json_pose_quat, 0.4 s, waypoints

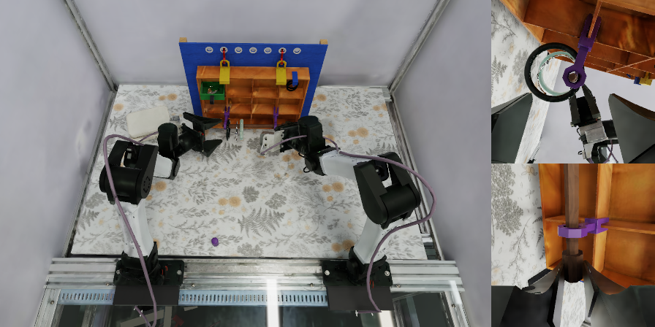R 464 -117 116, 75 48 -46, 52 0 86, 20. L 446 121 115, 73 -65 -21, 26 -2 97, 89. Camera -176 25 981, 50 0 -87, 0 -100 0
{"right": {"position": [0.464, -0.117, 0.116], "rotation": [0.184, 0.510, 0.684, 0.488], "gripper": 0.020}, "left": {"position": [0.446, 0.121, 0.115], "rotation": [0.592, 0.681, 0.375, 0.212], "gripper": 0.089}}

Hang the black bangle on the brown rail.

{"right": {"position": [0.465, -0.106, 0.117], "rotation": [0.183, 0.512, 0.682, 0.489], "gripper": 0.009}, "left": {"rotation": [0.593, 0.681, 0.375, 0.212]}}
